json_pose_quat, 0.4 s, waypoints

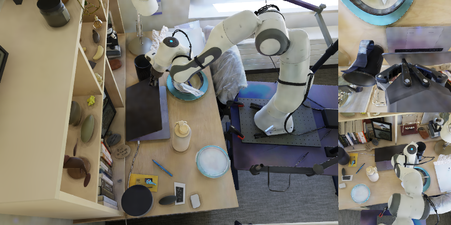R 688 -125 142, 32 5 -95, -10 99 1, 0. Camera 550 603 1231, 2 -45 -89, -100 -6 1
{"arm": {"position": [0.688, -0.125, 0.142], "rotation": [0.161, -0.050, 0.986, 0.016], "gripper": 0.000}}

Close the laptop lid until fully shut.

{"arm": {"position": [0.647, -0.125, 0.081], "rotation": [0.064, -0.066, 0.996, 0.007]}}
